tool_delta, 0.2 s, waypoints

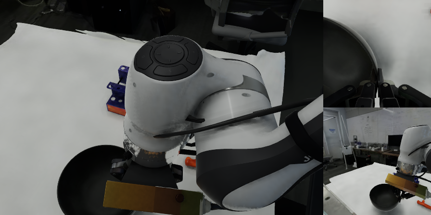R -35 543 235, -12 99 1, 99 13 -6, 5. Camera 622, 0 78 63, 100 0 0

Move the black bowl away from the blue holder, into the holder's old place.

R498494516503500500496
